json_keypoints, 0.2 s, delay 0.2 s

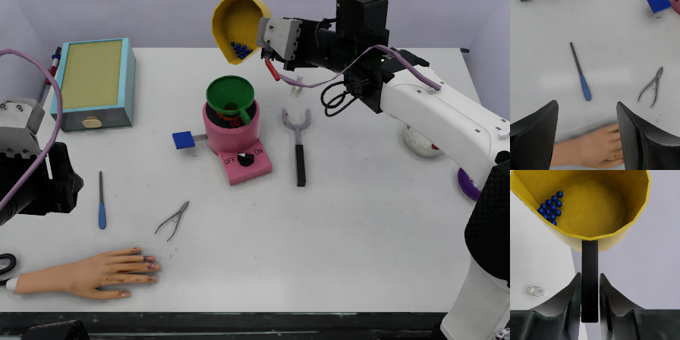R 525 -47 263, 66 69 -30, 55 -17 82, 14. L 248 319 219, 81 -6 -58, -8 -100 -1, 54. Camera -35 16 727, 51 -1 -86, -1 -100 1
{"right": {"points": [446.0, -129.9, 298.4, 515.5, -43.9, 248.8, 534.2, -49.8, 276.5]}, "left": {"points": [150.1, 326.4, 288.7, 244.4, 281.6, 218.9, 250.6, 355.8, 219.4]}}

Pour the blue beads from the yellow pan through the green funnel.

{"right": {"points": [443.6, -127.2, 293.6, 514.8, -41.6, 247.6, 526.2, -44.8, 263.7]}, "left": {"points": [150.1, 326.6, 288.7, 244.3, 281.5, 218.8, 250.6, 355.9, 219.2]}}
